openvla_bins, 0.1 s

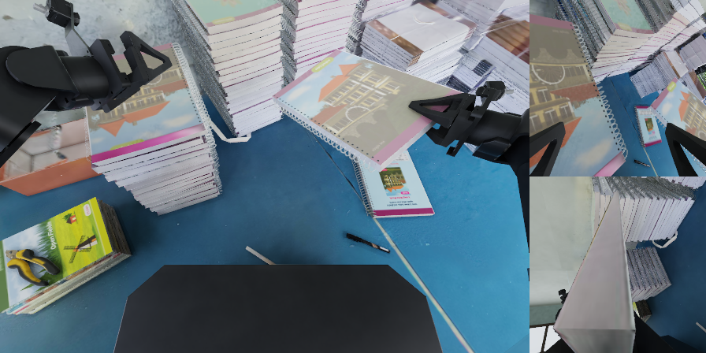R 276 -122 431, -75 -43 51, 25 53 81, 18. L -205 -177 412, 45 -40 80, 81 -19 -55, 99. Base. Camera 784, 0 -49 -87

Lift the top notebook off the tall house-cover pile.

128 128 128 128 128 128 0 126 128 130 127 125 128 255 128 128 128
